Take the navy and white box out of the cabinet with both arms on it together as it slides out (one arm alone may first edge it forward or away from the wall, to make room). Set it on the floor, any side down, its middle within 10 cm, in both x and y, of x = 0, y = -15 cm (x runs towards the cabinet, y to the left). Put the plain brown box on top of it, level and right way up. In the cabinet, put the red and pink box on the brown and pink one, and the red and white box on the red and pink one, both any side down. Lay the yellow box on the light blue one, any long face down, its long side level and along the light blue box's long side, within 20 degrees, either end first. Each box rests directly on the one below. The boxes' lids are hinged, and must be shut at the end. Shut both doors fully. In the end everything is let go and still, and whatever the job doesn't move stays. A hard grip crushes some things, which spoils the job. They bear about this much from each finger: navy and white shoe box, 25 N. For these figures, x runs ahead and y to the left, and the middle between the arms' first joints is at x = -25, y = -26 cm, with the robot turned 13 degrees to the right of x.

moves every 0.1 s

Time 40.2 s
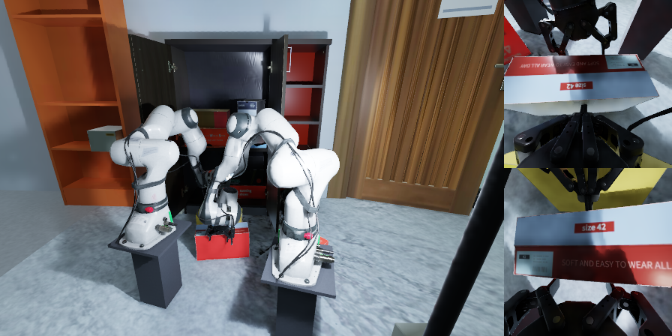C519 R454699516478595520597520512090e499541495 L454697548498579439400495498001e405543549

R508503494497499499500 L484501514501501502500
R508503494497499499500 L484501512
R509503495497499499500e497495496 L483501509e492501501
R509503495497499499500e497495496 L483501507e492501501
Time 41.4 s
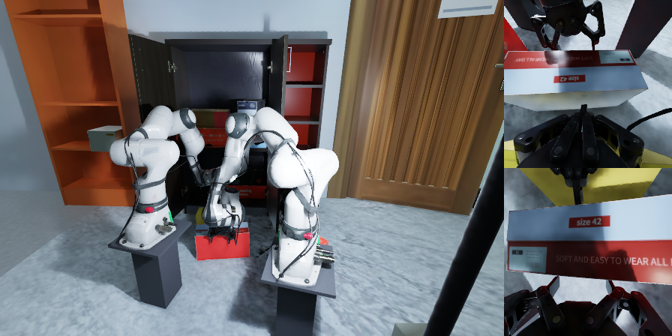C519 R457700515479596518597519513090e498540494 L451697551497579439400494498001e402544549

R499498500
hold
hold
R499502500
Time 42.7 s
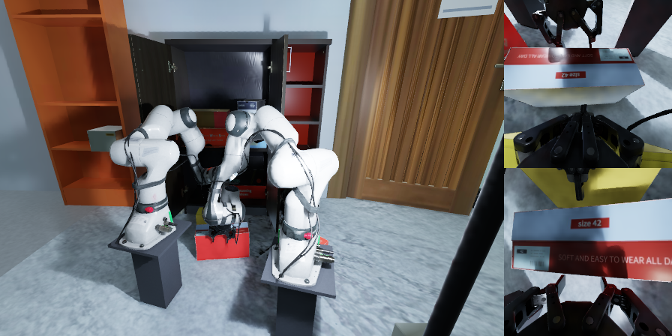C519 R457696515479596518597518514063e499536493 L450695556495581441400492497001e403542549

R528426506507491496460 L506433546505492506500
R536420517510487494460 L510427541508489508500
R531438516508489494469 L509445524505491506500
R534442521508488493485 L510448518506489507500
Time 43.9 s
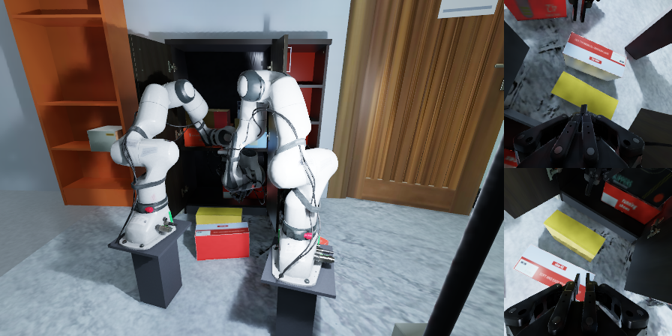C519 R485647543486588545585487551015e513499472 L458643589490594469412477458001e408508531

R531437542516487490500e515473468 L499425512509487497500
R528437544517487489500 L498426511509487495500
R525438546516488488500 L497428511508487494500
R525439549517488487500 L497431511508487492500
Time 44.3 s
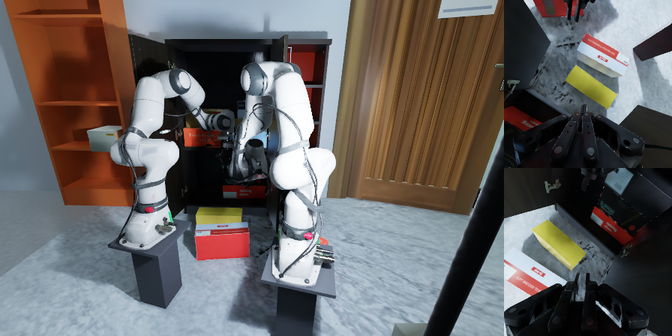C519 R495631556490582557577470557015e517493466 L459621596496598479417486446001e406497520

R524441554517488486500 L498435510507487491500
R523442559517489485500 L500439510507488490500
R522444565517490483500 L501444511507488489500
R521446569517490482500 L503447511508488488500
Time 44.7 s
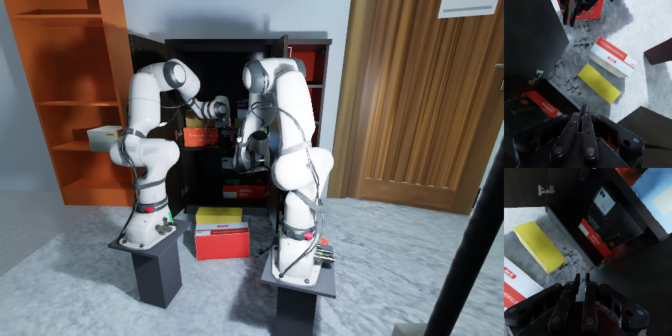C519 R503616571494574567565452559015e518490462 L459602602507599488423498436001e404491510

R518445569517490481500 L503449515508488486500
R518445568516491480500 L504450518509488485500
R518442566516493479500 L503449523510489484500
R516441564515494479500 L502449527511490483500
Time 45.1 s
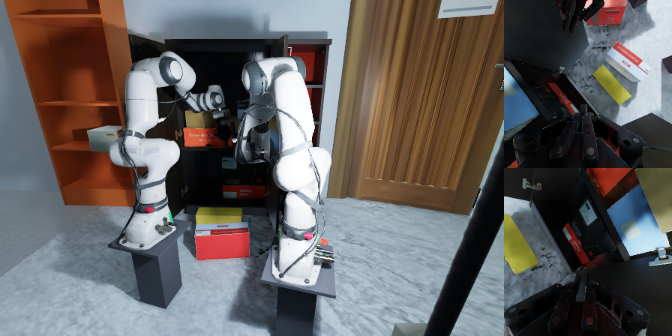C519 R510600587499564577549433556015e518490462 L461587610520598499433514427001e402487504

R513438560514494479500 L502448532511491481500
R512435557513495479500 L501447535511492481500
R511430554512496480500 L501446540511493480500
R510427551512497480500 L502445545512493479500
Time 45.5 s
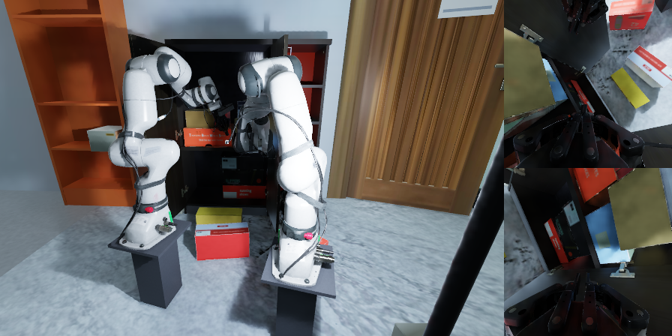C519 R515583600505555583533420550015e514491460 L462571620537592513444533424001e401485499

R504445538509498485500 L502461534509496484500
R499464527506499490500 L501477521505498490500
R496481517504499494500 L502490510503500494500
R496489512503500495500 L503495506502500495500
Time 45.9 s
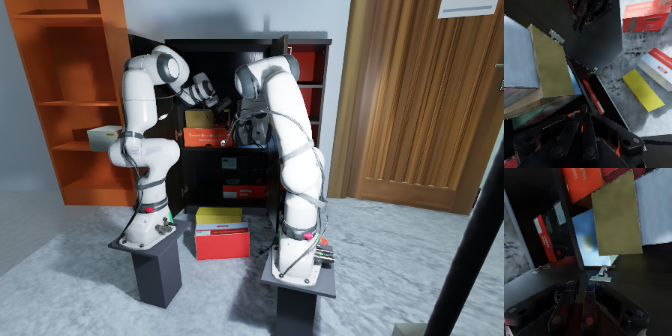C519 R517574605507551586527416548015e512491459 L462564626543588518450541424001e400485499

R497490511503500496500 L503496505502501496500
R497489511503500496500 L502497505501501496500
R497489510503500497500 L500498504501501497500
R498492508503500498500 L499499504
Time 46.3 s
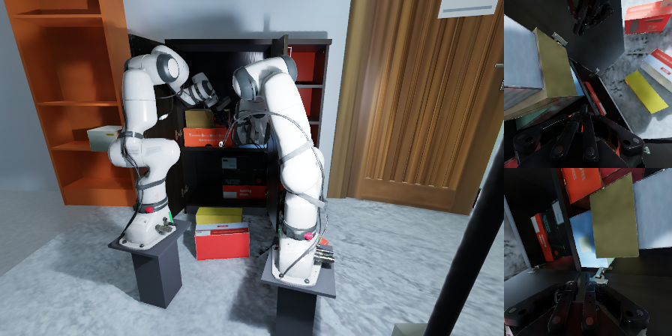C519 R516572608508549587524415546015e510492459 L462563626546587519450543425001e400485499

R499496504 L500500503
R501499501 L501501502
R503500499 L502501501
R502499499 L502501501
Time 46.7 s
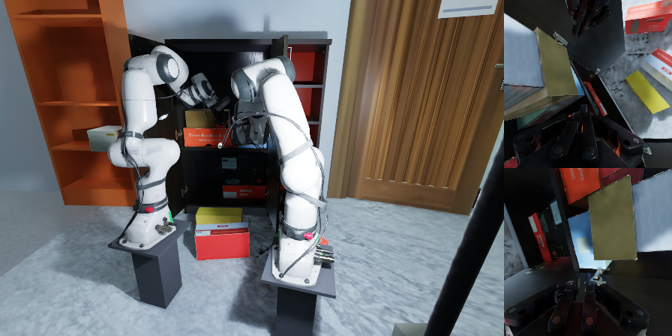C519 R515572609509548587523414545015e509493460 L462563627547586519450543425001e400485500

R502499499
R502500498
R502501498
R502501498
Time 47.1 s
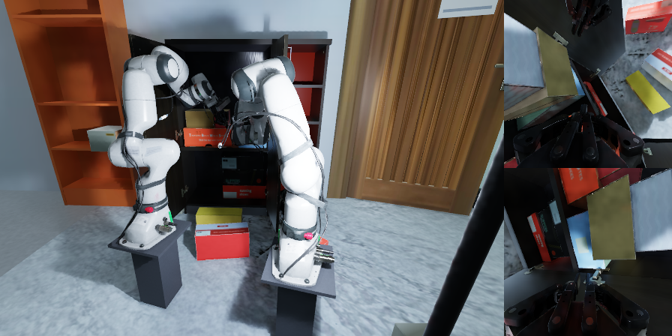C519 R516571609509548587523414545015e509493460 L462564627547586519450543425001e400485500

R501501498
R500501498
R499501498
R498501498
R498501498
R498501498
R498500498
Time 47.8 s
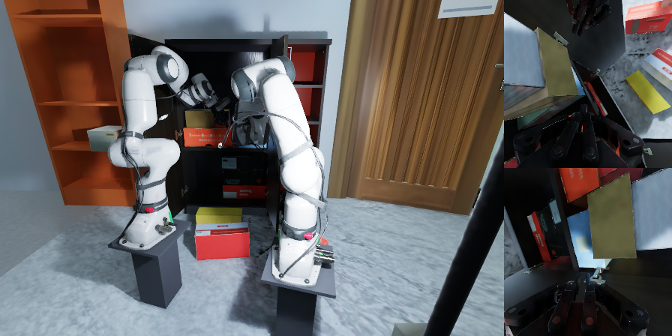C519 R516572609510548587523414545015e509493460 L462563627547586519450544425001e400485500

hold
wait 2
R501485509501499497500 L501491511502498496500
R503471519503498494500 L502481522504496491500
R504464528503497492500 L504479529506495489500
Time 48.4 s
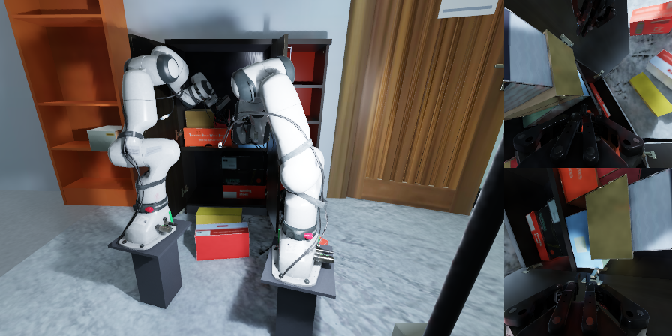C519 R516570609510547588522413544015e509493460 L463561629549585521453546425001e400485500

R504463535503497492500 L504483532506495489500
R502472538502497492500 L507493530505496490500
R503480541502497492500 L511500528504496492500
R504491541502498492500 L514507524502497494500
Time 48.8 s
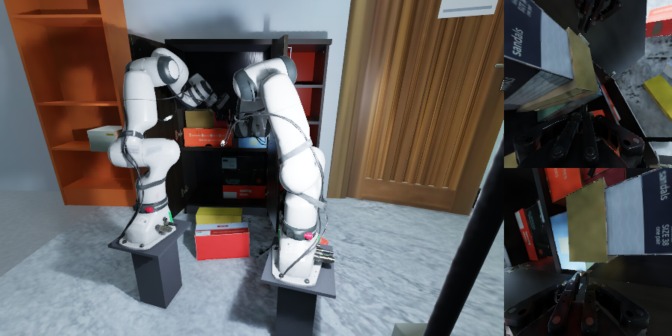C519 R518559618509543590516410541015e510493462 L465558638557578528462555425001e399487505

R503500541501499493500 L517511520502498495500
R500506533500500494500 L515508514501499496500
R497510531500500495500 L514508512501499497500
R495511529500500496500 L513508510
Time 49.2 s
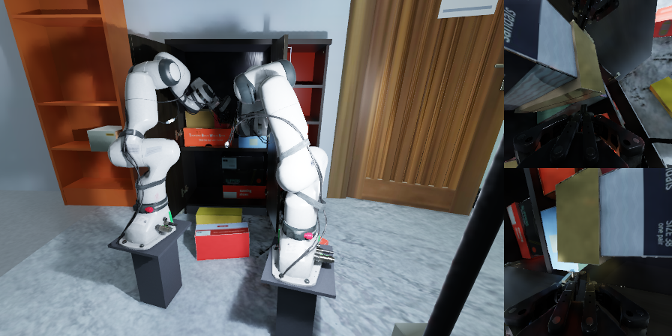C519 R520558624510542590513410541015e511496467 L469561642559576529465556425001e398489509

R495511526500500497500 L511506508
R496509521 L509504506
R497508517 L505501504
R494508514 L504499502
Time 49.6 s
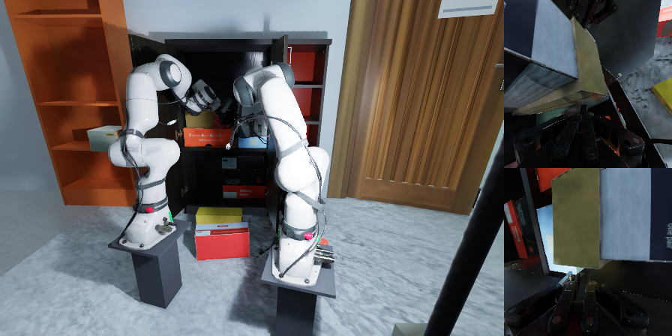C519 R520559627510541591512409540015e510498469 L471563643560575529465556425001e399491511

R492508513 L505498501
R489508513 L507498500
R488508513 L509499500
R486508513 L510499499
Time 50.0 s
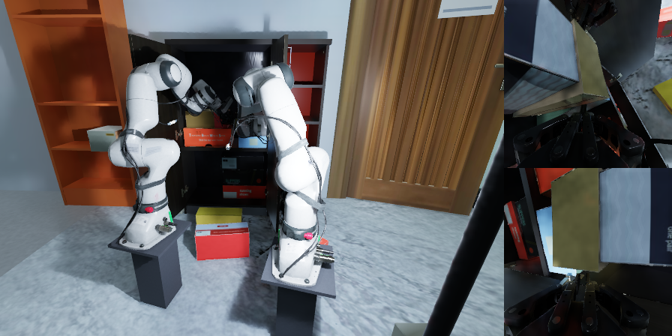C519 R519559628510541590512409540015e510498470 L472563643560575529465557426001e399491511

R484507513 L511499499
R483507512499499498500 L511500498
R485506511 L509500498500499500500
R489506510 L508500498
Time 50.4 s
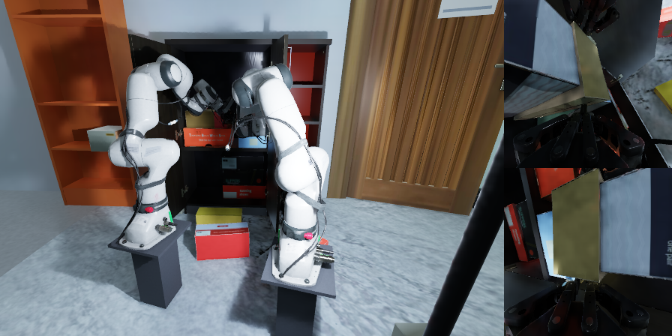C519 R517559629509541591512409540015e509499470 L474562642560575529464557426001e399491511

R491507510 L507501499
R492507510 L507501499
R492507510 L507501499
R492507509 L507501499
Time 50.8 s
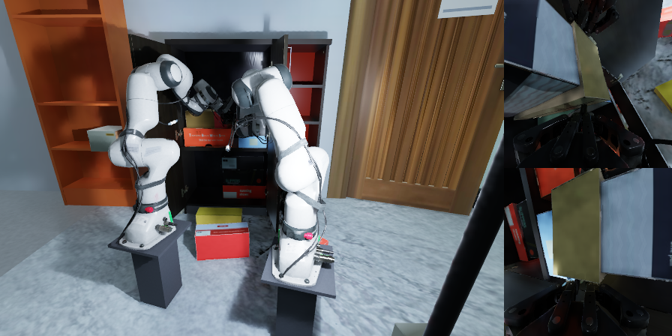C519 R517559630510542590512410541015e508499470 L474562642560575529465557426001e399491511

R491506508 L507501498
R491504505 L507501497
R491502503 L507501497
R490501501 L507501496
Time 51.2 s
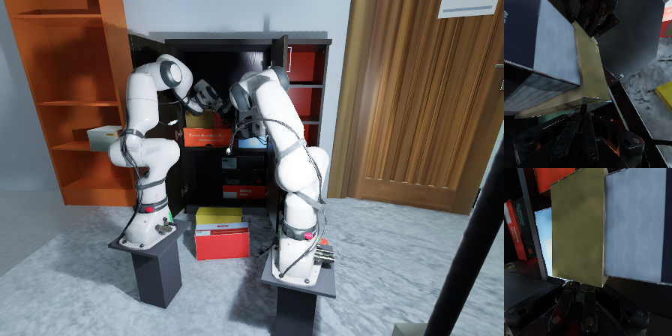C519 R517561631511542590511409541015e506501472 L474562643560574530466557426001e399491511

R490500500 L507501496
R490500499 L507501496
R490500499 L507501496
R490500499 L507501496
R490500499 L507501496
R490500499 L507501496
R490500499 L507501496
R490500499 L507501496
R479499500501497501500 L517501491498502499500
R467497500501496501500 L527500487497503497500
R461492502502495502500 L534496485497504496500
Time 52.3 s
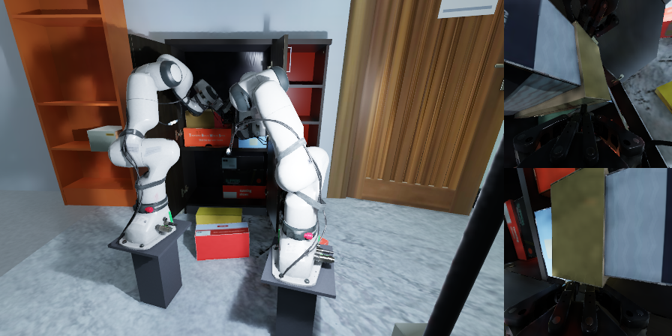C519 R517561631511542590511409541015e506502472 L474562643560574530466557425001e399491512

R454487503503494502500 L540493484497505495500
R452487500503493503500 L537493481497505496500
R449487497503492503500 L534493479496506496500
R446487493503491504500 L531493476495507496500
R443487489504491504500 L528493473493507496500
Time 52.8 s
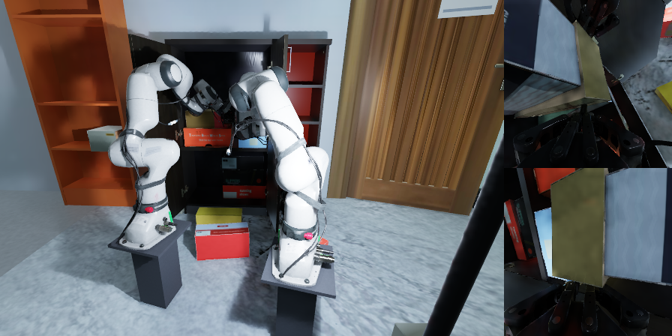C519 R517561631511542590510409541015e506502472 L474562643560574530466557425001e399491512

R440487484504490505500 L525493469492508496500
R438487480504489506500 L524493465491509497500
R437487475504488507500 L522493461490510497500
R435487470503488507500 L520492457490511498500
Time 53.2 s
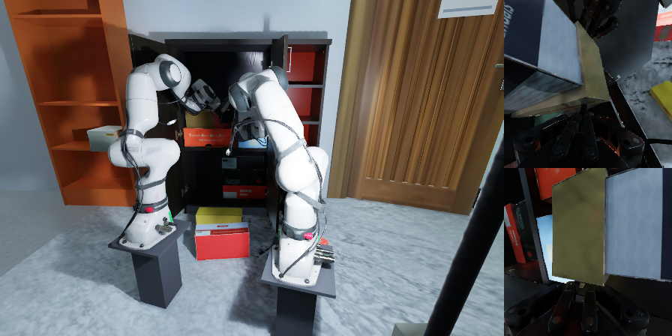C519 R513561630509539592511408538015e506501471 L470562642561575526465554423001e398491511

R433487466502487508500 L518492454490511498500
R432487464502487508500 L517492453490511498500
R437487469501488508500 L521492457492510498500
R438486469501488507500 L522492457492510498500
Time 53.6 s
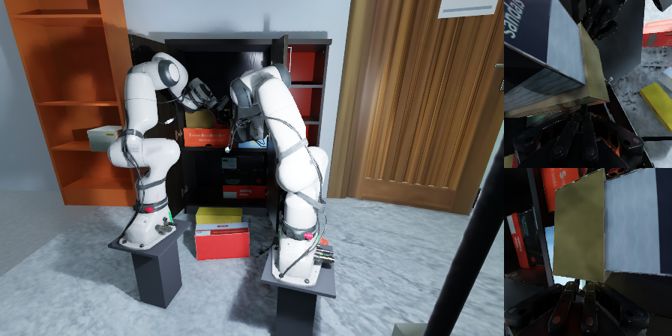C519 R509561625505538592512408538015e507499468 L466562638561577519463549421001e397490510

R439486469502488507500 L522492457492511499500
R438485468502488507500 L521492456492511499500
R437485468502488507500 L520492456492511499500
R441485472502488507500 L523492460494510499500
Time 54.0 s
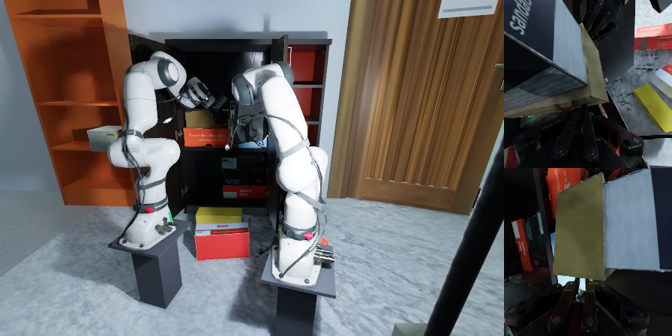C519 R505561621501538593513408537015e509496466 L463562634561578514461545420001e396489509

R444485477502489506500 L527492464495509498500
R454490479500491505500 L524496468496508499500
R463495481499493504500 L520499471497507500500
R471496481499493504500 L513499475498506501500
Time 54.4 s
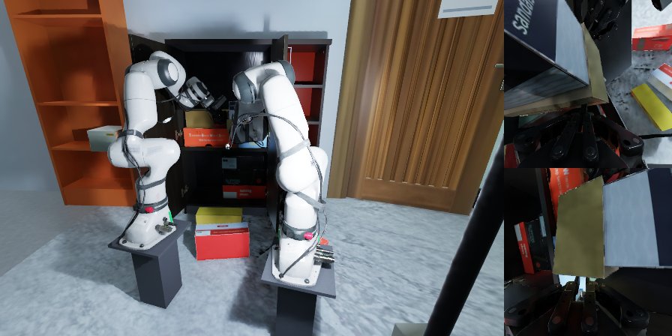C519 R504561619500538593514408537015e510495465 L462562634560579513460544420001e396489509

R477497480499494503500 L508499478498506501500
R482497480499495503500 L503499480498505502500
R486498480499495503500 L500499482499505502500
R489498480499496503500 L497500483499504502500
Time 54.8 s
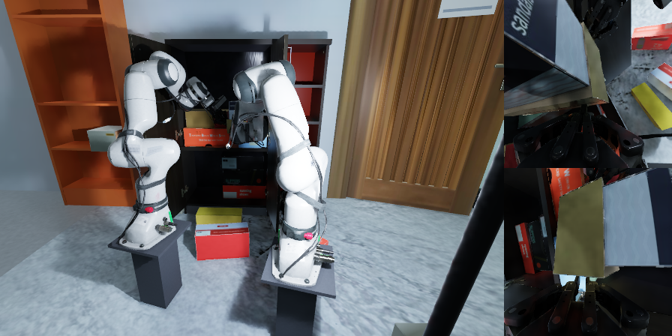C519 R504561619499538592514408538015e510495465 L462562634560579513459544420001e396489509

R492498481499496503500 L495500484499504502500
R495498481499497503500 L492500486499504503500
R499498481499497502500 L490500487499503503500
R502498481499498502500 L487500488500503503500
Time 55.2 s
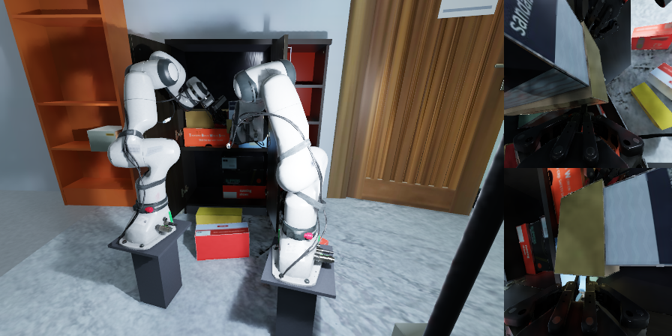C519 R503561618499538592514409538015e511495465 L462562633560579513459544420001e396489509

R503498482499498502500 L487500489500503503500
R503498483499498502500 L487500489500503503500
R503498483 L487500489500503503500
R503498483 L487500489500503503500
R503498483 L487500489500503503500
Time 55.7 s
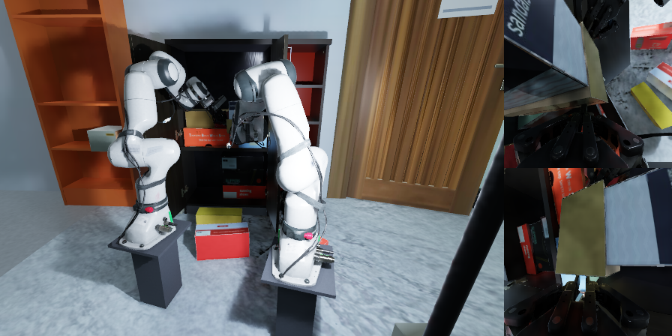C519 R503562617499539592514409538015e511494464 L462563633560579512457544421001e396489509

R503497484 L487499490500502503500
R504497485 L488499493
R506495489 L490500496
R508494493 L493501499
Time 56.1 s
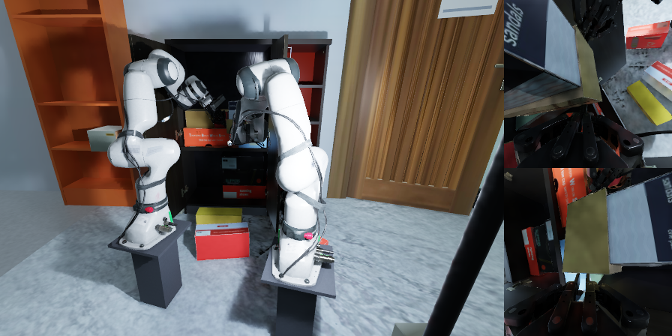C519 R502562614496539592515409539015e514492463 L459562630558581511455543422001e396488507

R508494498 L496501500
R506497501 L498501502
R503500502 L500501503
R500503503 L501500503
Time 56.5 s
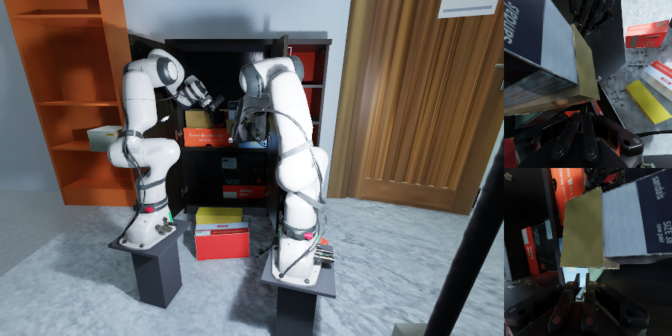C519 R504560613496539592516409539015e516491462 L458562630558581511455543422001e396488506

R499503503 L502500503
R499503503 L502500503
R500502503 L502500503
R500502503 L502500503
R500502504 L502500503
R500502504 L502500503
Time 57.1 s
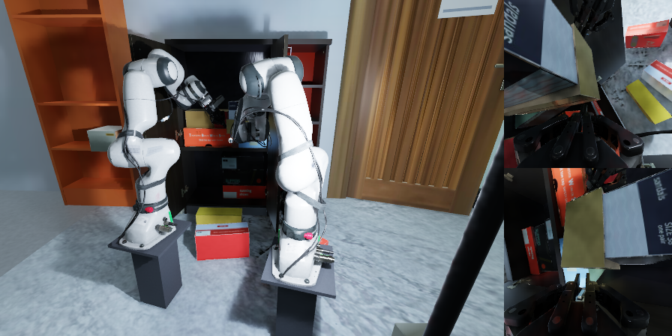C519 R504561613496539592515409539015e516491462 L458562630558581511455543422001e396488506

R500502504 L502500503
R500500504 L502500502
R500499504 L502500502
R500497503 L502501502
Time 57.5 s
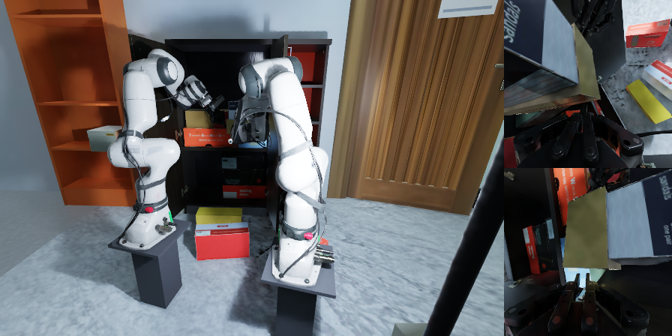C519 R504562613496540592515409540015e515491462 L458562630558581512455543422001e396488506

R501497503 L502501501
R501498502 L502501501
R502499501 L502500501
hold
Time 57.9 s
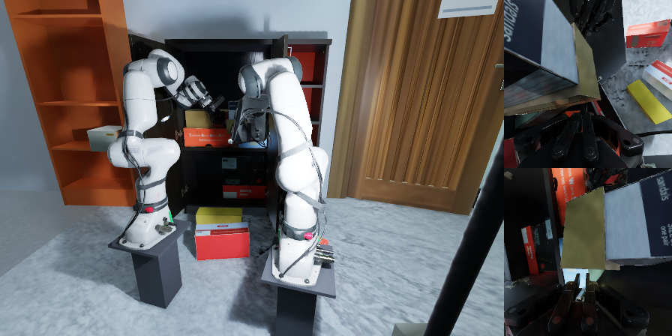C519 R504561614496539592515409539015e515492462 L459563630558581512455543422001e396488506

hold
hold
hold
hold
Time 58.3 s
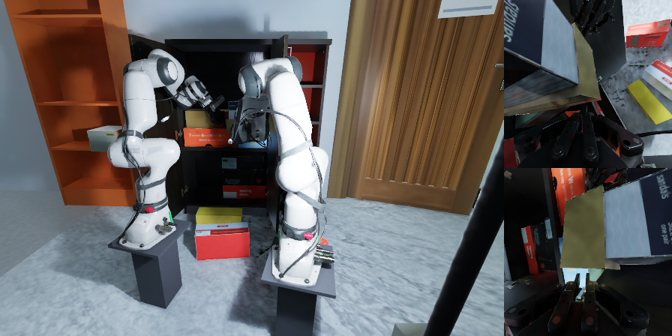C519 R504561614496539592515409539015e515492462 L459562630558581512455543422001e396488506

hold
hold
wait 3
R501494503500501500540 L502489505499499498540
R503488507500501499540 L504478511498498495540
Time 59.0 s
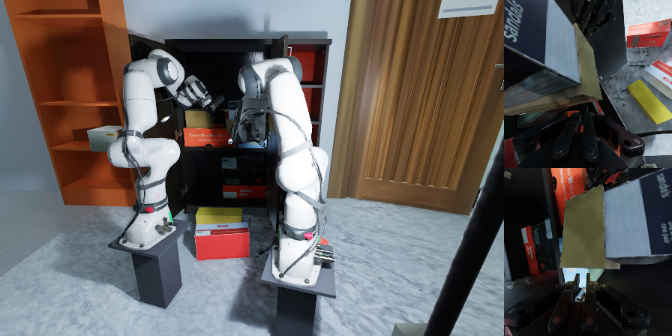C519 R505561614497539592516409539023e515492462 L459561632558580512456544422010e396488507

R504484516500502499540 L509472516497497493540
R503483523500502498540 L515471518496497492540
R503483528499501497531 L518475520496497491540
R503484531499501496518 L521479522497497491530
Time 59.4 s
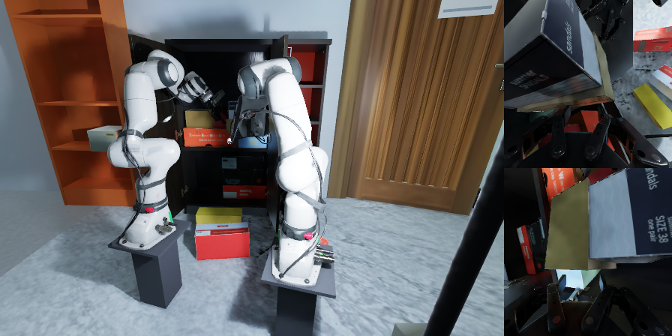C519 R506556619498540591517410540071e514492463 L461554637562577514461546420065e395490511

R505483531498501496505 L520483524498497492516
R508482531497501497500 L518485525498497493500
R511480530495501497500 L515487528499497495500
R513478529494501497500 L512489530500496496500
